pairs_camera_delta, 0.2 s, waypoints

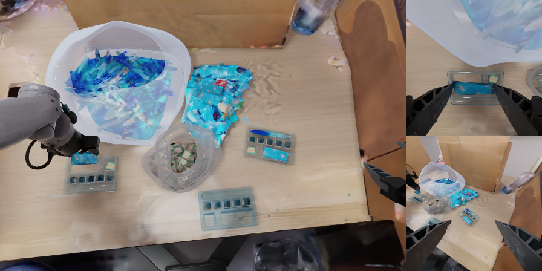R 345 37 552, -39 -40 83, 87 -46 18, 82. L -338 59 821, -1 41 91, 100 -5 3, 72. Camera 848, 0 -41 -91

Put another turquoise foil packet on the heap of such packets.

L: position x=+33 y=-39 z=-41 rotation rx=-0.2 ry=-0.3 rz=-1.2 grip=-5
